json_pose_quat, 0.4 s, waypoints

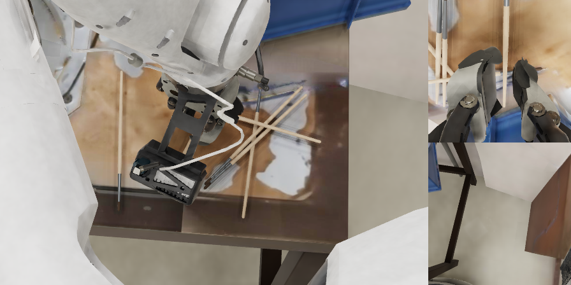R 455 -237 298, 81 13 -57, 17 -99 1, 120. L 366 197 36, 5 -2 -100, 36 93 0, 10. Camera -16 200 845, 40 -3 -92, 7 -100 6
{"right": {"position": [0.455, -0.237, 0.298], "rotation": [0.034, -0.884, -0.077, -0.461], "gripper": 0.120}, "left": {"position": [0.366, 0.197, 0.036], "rotation": [0.028, 0.181, 0.983, -0.004], "gripper": 0.010}}

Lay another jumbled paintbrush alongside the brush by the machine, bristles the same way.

{"left": {"position": [0.366, 0.195, 0.016], "rotation": [0.027, 0.185, 0.982, -0.010], "gripper": 0.011}}
